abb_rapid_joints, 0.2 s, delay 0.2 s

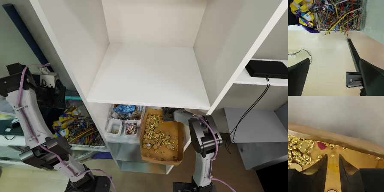R joints 20 116 72 -13 7 10, 433 -140 35, 54 7 -84, 13 -99 0, 19. L joints 37 97 126 -92 16 33, 273 447 351, 50 3 -86, 0 -100 -3, 87. Camera -93 0 899, 64 3 -77, 7 -100 2
T_ROB_R: MoveAbsJ [19.6,116.1,72.0,-13.5,6.6,10.0], vmax, fine, tool0;
T_ROB_R: g_MoveTo 19.3;
T_ROB_L: MoveAbsJ [36.6,97.0,125.5,-92.3,15.9,33.3], vmax, fine, tool0;
T_ROB_L: g_MoveTo 87.0;

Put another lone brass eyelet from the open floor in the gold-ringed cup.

T_ROB_R: MoveAbsJ [19.7,116.5,72.1,-13.4,6.0,9.6], vmax, fine, tool0;
T_ROB_R: g_MoveTo 19.2;
